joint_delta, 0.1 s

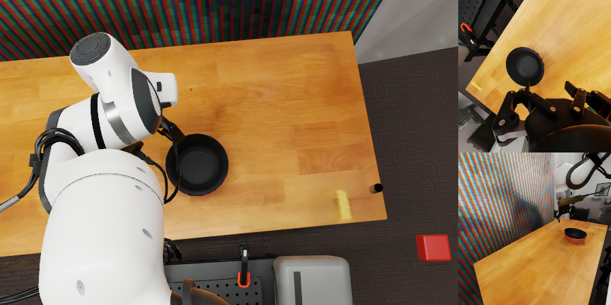R joints 9 13 5 -122 -11 127 59, 525 106 181, -9 -15 -98, 61 78 -17, 88. Camera 271 -50 1012, 23 0 -97, -1 -100 0

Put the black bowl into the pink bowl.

R497494502497502497497500
